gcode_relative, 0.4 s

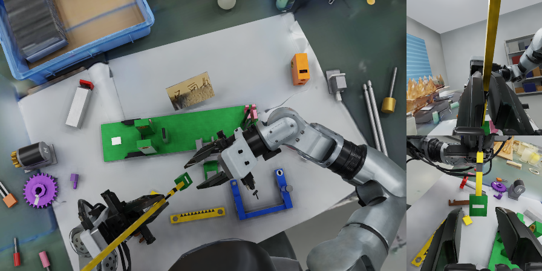R 204 2 171, -17 94 -29, 95 24 21, 36. L 174 67 238, 8 -84 53, -95 -23 -21, 7. Camera 155 4 824, 17 -5 -98, -30 -95 0

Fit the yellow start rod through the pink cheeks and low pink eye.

T1 G91 G1 X-0.8 Y6.2 Z-1.7 A0.0 B0.0 C0.0 S36.4
T2 G91 G1 X0.0 Y0.0 Z0.0 A0.0 B0.0 C0.0 S0.0
